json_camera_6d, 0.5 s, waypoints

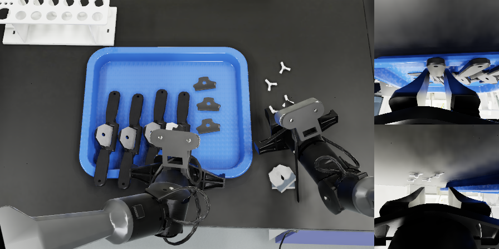R 183 -26 873, -31 -60 74, -93 36 -9, 37. L -19 69 835, 8 -30 95, -99 -9 5, 23. Camera 846, 0 -35 -94
{"right": {"position": [0.183, -0.026, 0.873], "rotation": [0.214, 0.713, 0.668, -0.928, 0.363, -0.090], "gripper": 0.037}, "left": {"position": [-0.019, 0.069, 0.835], "rotation": [-0.068, 0.950, 0.304, -0.995, -0.088, 0.052], "gripper": 0.023}}

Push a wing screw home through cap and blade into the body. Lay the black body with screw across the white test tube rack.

{"right": {"position": [0.183, -0.022, 0.892], "rotation": [0.260, 0.760, 0.595, -0.914, 0.393, -0.102], "gripper": 0.038}, "left": {"position": [-0.019, 0.069, 0.835], "rotation": [-0.068, 0.950, 0.305, -0.995, -0.089, 0.052], "gripper": 0.000}}
